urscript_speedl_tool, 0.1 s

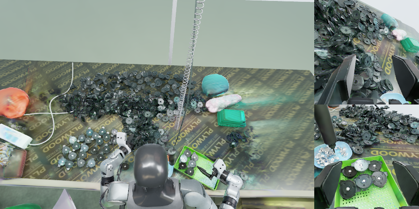R 241 973 316, -73 23 64, 66 1 75, 69. L -103 949 445, 51 26 82, 80 -48 -35, 49. Camera 1114, 1 82 57, 100 -1 0

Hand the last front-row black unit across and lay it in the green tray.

halt
